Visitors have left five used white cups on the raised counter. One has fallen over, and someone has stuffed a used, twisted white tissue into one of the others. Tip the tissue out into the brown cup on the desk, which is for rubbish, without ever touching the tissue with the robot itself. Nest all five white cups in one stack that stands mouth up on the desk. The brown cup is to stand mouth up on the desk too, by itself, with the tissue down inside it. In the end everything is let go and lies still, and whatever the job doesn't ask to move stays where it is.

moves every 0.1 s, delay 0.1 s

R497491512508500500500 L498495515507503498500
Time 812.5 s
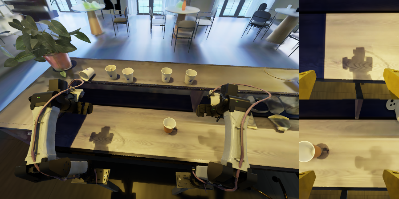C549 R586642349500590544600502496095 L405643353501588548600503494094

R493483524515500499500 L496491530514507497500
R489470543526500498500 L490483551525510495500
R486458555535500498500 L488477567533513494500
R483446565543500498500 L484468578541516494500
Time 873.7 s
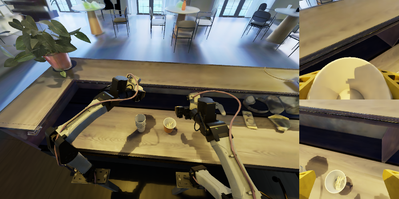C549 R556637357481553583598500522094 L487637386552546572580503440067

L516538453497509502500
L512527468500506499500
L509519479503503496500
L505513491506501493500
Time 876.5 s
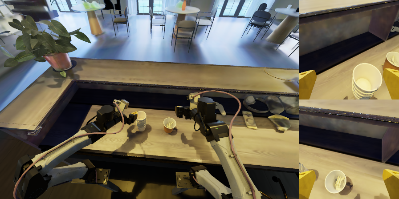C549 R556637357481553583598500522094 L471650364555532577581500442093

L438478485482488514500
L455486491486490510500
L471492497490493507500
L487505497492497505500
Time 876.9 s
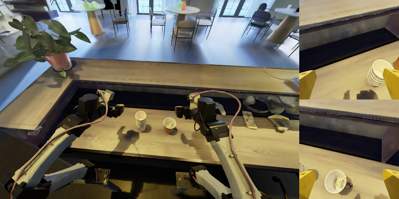C549 R556637357481553583598500522094 L452637363540543581590500456093

L494511497494500505500
L496508495497500503500
L497502495
L498499496
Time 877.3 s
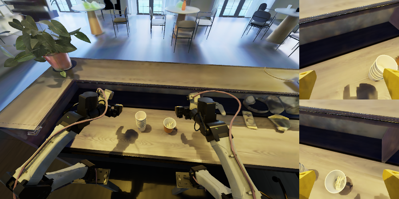C549 R556637357481553583598500522094 L451639363537550578590500457093

L498499496
L498499496
L498499496
L498499496
L498498496
L498499496
L498499497
L498500498
L499500498
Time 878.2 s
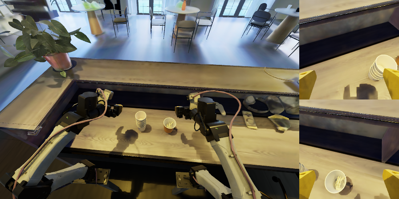C549 R556637357481553583598500522094 L450638362537550578590501457093

L499500498
L499500498
L498500498
L498500498
L499500498
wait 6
L499502500
L500503500
L500503500
L500503500
L500503500
L500503500
L500503500
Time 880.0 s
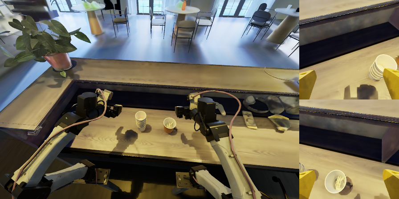C549 R556637357481553583598500522094 L450638362537549579590501457093

done
